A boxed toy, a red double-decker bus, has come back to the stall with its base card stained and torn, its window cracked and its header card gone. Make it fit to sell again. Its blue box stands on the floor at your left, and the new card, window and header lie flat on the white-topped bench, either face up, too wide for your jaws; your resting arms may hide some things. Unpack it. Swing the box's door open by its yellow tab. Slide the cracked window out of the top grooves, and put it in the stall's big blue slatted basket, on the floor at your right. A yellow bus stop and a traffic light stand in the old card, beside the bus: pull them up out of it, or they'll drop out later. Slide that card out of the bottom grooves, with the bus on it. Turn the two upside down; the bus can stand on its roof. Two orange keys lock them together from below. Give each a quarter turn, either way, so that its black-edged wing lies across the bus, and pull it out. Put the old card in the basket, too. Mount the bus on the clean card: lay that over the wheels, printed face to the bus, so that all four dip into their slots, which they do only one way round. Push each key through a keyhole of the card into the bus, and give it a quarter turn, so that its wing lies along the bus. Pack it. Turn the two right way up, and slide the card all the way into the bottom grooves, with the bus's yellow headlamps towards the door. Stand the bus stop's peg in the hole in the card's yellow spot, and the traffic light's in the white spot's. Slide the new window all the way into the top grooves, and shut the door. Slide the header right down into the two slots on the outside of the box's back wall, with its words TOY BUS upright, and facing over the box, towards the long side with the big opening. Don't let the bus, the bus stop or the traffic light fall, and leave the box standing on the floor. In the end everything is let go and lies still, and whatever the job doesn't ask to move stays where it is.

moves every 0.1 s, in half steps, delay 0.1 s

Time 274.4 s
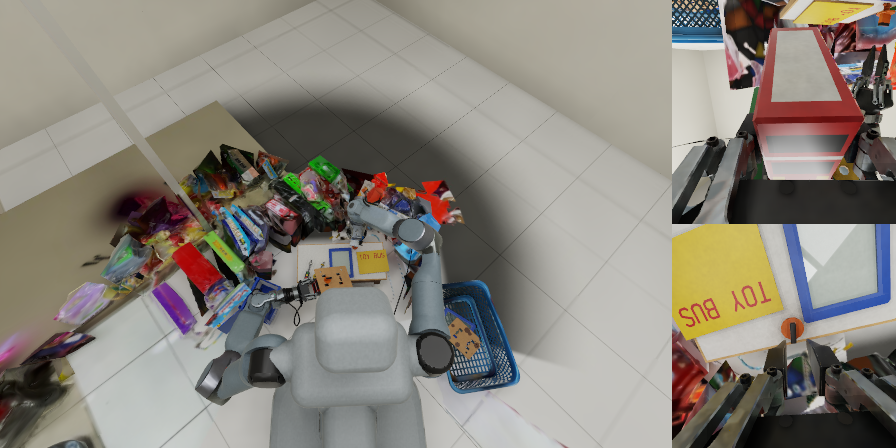C562 R521864416499600499401499514020e568735360 L490845358595510531469500595050e402797256

R498506498
hold
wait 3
R502518500
R500530500
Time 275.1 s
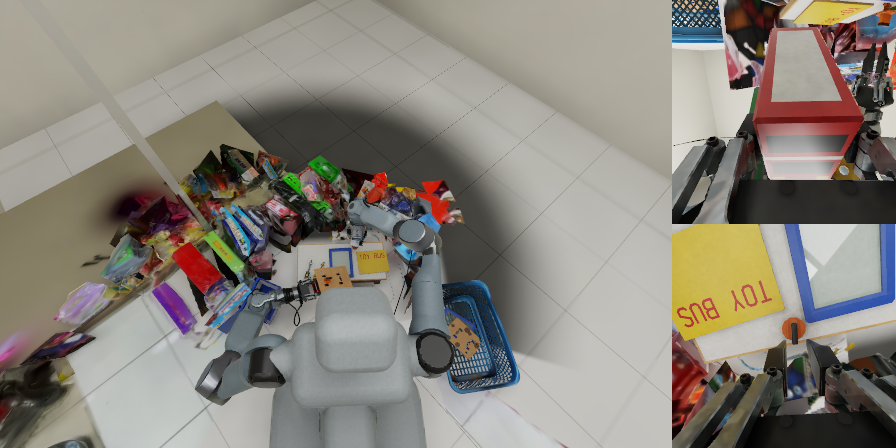C562 R521865416499600499401499515020e568738360 L490845358595510531469500595050e402797256

R498534498500498498500
R500528500
R500522500
R502518500
